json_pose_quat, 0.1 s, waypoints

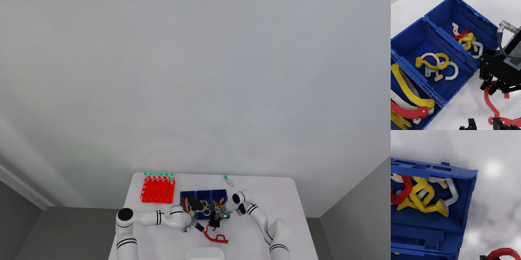R 359 -42 72, -9 43 -90, -98 -20 0, 10. L 332 23 118, 17 -29 -94, -68 -72 10, 29. Camera -58 28 1317, 68 1 -73, -1 -100 -2
{"right": {"position": [0.359, -0.042, 0.072], "rotation": [0.142, -0.755, 0.617, 0.172], "gripper": 0.010}, "left": {"position": [0.332, 0.023, 0.118], "rotation": [0.108, 0.918, -0.357, 0.134], "gripper": 0.029}}

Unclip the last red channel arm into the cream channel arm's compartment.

{"right": {"position": [0.360, -0.041, 0.071], "rotation": [0.142, -0.751, 0.621, 0.173], "gripper": 0.000}, "left": {"position": [0.321, 0.016, 0.116], "rotation": [0.121, 0.886, -0.428, 0.130], "gripper": 0.030}}
